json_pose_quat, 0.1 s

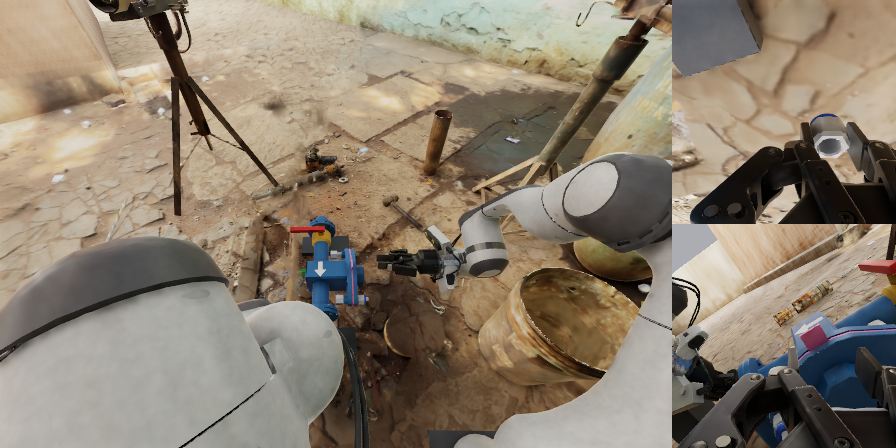R 474 -141 250, 2 100 -3, 85 -4 -53, 48. L 219 176 103, 13 35 -93, -95 31 -1, 31. Camera 60 -12 919, 64 1 -76, 1 -100 -1
{"right": {"position": [0.474, -0.141, 0.250], "rotation": [0.605, -0.633, -0.340, -0.344], "gripper": 0.048}, "left": {"position": [0.219, 0.176, 0.103], "rotation": [0.156, -0.580, 0.793, 0.105], "gripper": 0.031}}

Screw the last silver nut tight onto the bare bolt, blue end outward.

{"right": {"position": [0.498, -0.132, 0.296], "rotation": [0.545, -0.600, -0.404, -0.423]}, "left": {"position": [0.225, 0.161, 0.169], "rotation": [0.143, -0.580, 0.794, 0.115], "gripper": 0.000}}
